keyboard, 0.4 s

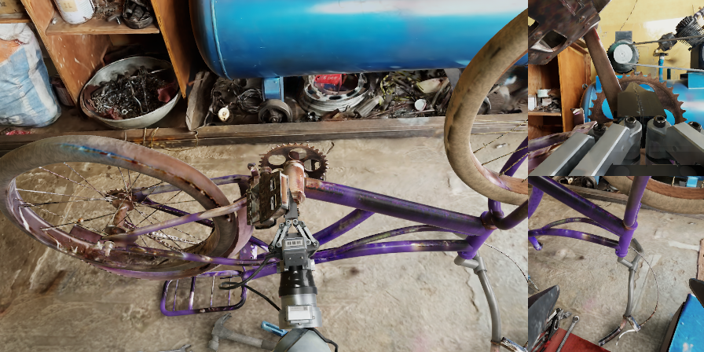R 469 784 373, -27 56 78, 94 -2 34, 101. L -31 744 603, -3 -40 92, 100 0 3, 0. Camera 1330, -8 75 66, 99 11 0

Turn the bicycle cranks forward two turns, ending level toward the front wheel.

L> a26 f19 w2 k5 q7 l1
